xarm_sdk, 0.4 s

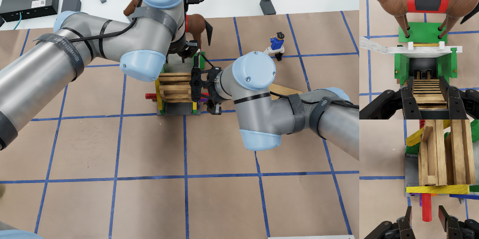R 545 -82 137, 35 23 -91, 94 -4 35, 48. L 635 15 217, 26 -1 -96, -4 -100 0, 45. Camera 175 -20 791, 40 4 -91, -2 -100 -5
right.set_servo_cartesian([545.4, -82.0, 137.1, 159.1, -13.3, 92.4])
right.set_gripper_position(464)
left.set_servo_cartesian([634.8, 15.3, 217.0, 179.8, -15.4, -2.1])
left.set_gripper_position(436)

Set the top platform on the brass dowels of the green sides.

right.set_servo_cartesian([537.2, -88.6, 159.9, 159.2, -13.3, 92.4])
right.set_gripper_position(467)
left.set_gripper_position(437)
